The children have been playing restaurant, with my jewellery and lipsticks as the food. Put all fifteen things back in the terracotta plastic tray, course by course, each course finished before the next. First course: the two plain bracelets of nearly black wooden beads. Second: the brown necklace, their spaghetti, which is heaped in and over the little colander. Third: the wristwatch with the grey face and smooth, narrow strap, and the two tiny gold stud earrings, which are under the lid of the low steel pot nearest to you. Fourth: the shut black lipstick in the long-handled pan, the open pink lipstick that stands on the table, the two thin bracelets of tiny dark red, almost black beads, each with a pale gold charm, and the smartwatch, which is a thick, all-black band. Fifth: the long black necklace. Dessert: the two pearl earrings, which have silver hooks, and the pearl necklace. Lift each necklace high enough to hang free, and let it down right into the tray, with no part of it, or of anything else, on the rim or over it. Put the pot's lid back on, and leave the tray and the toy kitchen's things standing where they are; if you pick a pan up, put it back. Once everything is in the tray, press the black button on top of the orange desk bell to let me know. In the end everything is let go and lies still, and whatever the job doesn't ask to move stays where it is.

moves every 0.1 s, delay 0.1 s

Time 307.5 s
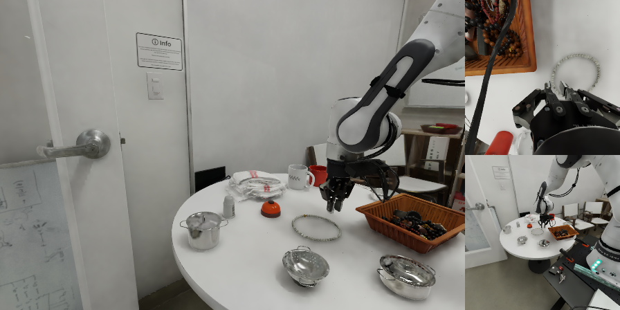C514 R578588419500600500408500460025e628442352

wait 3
R499509499
R499515499
R499520500
R499519502
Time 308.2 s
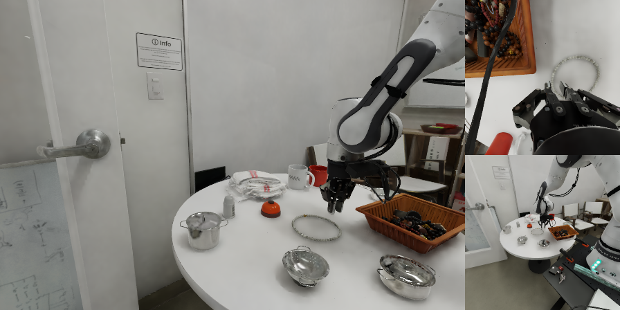C514 R578588418500600499408500460025e628442352

R498520504
R496519506
R495518507
R494519508
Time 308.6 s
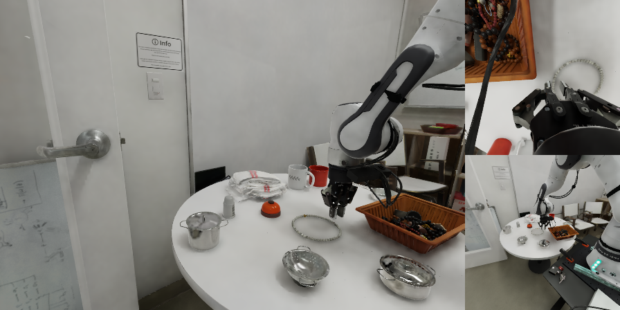C514 R579592416501600498408500460025e628444352

R494519509
R494519510
R493517510
R493514511
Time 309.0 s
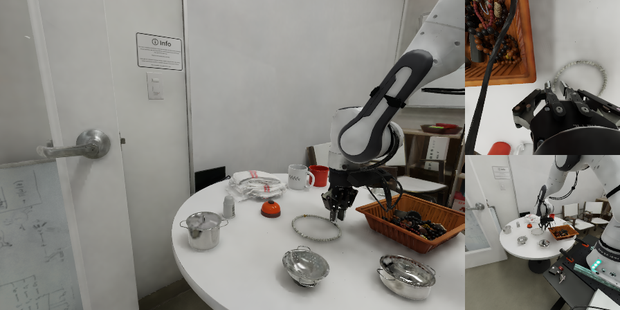C514 R580594416501600498408500460025e627445353

R492512511
R492510511
R492510510
R493510510
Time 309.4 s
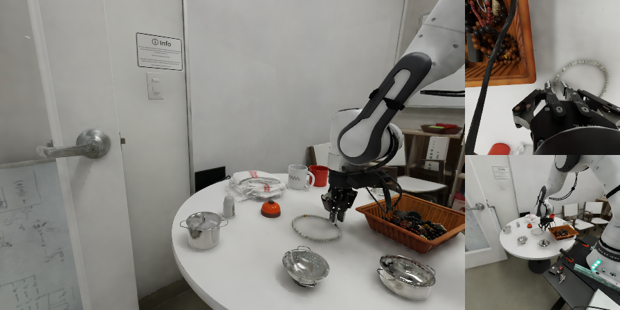C514 R580595416501600498408500460025e627446354

R494509508
R496507506
R498504503
R499501501500499500475
